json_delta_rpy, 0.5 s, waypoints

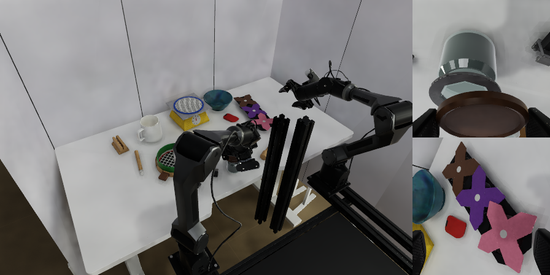R 296 -332 182, 77 0 -64, -56 -49 -67, 78. L 211 7 92, 47 -14 -87, 28 96 -1, 61. Camera -393 497 848, 64 -40 -66, -53 -85 0

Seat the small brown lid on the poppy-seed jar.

{"right": {"position": {"x": 0.0, "y": 0.0, "z": 0.1}, "rotation": {"roll": 0.1, "pitch": 0.0, "yaw": 0.0}}, "left": {"position": {"x": 8.1, "y": -13.2, "z": -7.1}, "rotation": {"roll": 0.0, "pitch": -0.5, "yaw": -0.1}, "grip": 0.56}}
